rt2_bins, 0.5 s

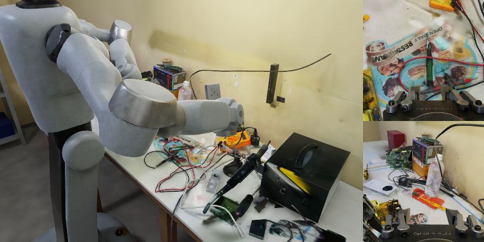R 396 -238 214, 39 83 -41, 91 -42 0, 60. L 317 -148 82, 42 -14 -90, -32 -95 0, 35. Camera -217 -922 684, 54 68 -49, 78 -62 0

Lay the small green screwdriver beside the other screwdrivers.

0 128 128 128 128 128 128 105 148 119 94 128 128 132 164
